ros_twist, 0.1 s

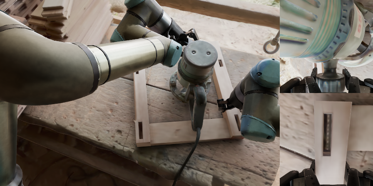R 470 -233 31, 19 2 -98, -20 98 -2, 51. L 641 -74 132, -2 -65 -76, -5 76 -65, 52. Camera 71 -1 768, 50 14 -85, 14 -99 -8

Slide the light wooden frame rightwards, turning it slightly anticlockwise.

right_twist: {linear: {x: 0.009, y: -0.020, z: 0.002}, angular: {x: 0.01, y: -0.01, z: 0.04}}
right_gripper: {position: 0.011}
left_twist: {linear: {x: 0.010, y: -0.020, z: 0.000}, angular: {x: 0.00, y: 0.00, z: 0.00}}
left_gripper: {position: 0.013}
